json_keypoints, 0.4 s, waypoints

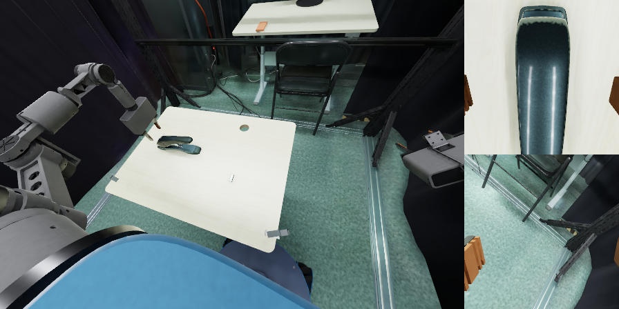R 641 -282 190, 84 25 -48, 50 -71 50, 68. L 447 649 111, 0 0 -100, 98 18 0, 68. Base. Head 27 60. Camera 185 27 624, 44 34 -83, 42 -90 -15
{"right": {"points": [540.4, -311.8, 248.2, 619.5, -250.6, 168.5, 663.1, -313.3, 212.3]}, "left": {"points": [446.9, 648.6, 231.0, 489.9, 656.6, 111.0, 403.7, 640.9, 111.0]}, "base": [0.0, 0.0, 0.000], "head": [0.469, 1.048]}

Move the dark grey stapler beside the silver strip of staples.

{"right": {"points": [540.3, -311.7, 248.2, 619.5, -250.6, 168.5, 663.0, -313.3, 212.3]}, "left": {"points": [451.8, 621.9, 186.1, 494.4, 630.2, 65.9, 408.0, 614.6, 66.3]}, "base": [0.0, 0.0, -0.001], "head": [0.468, 1.046]}
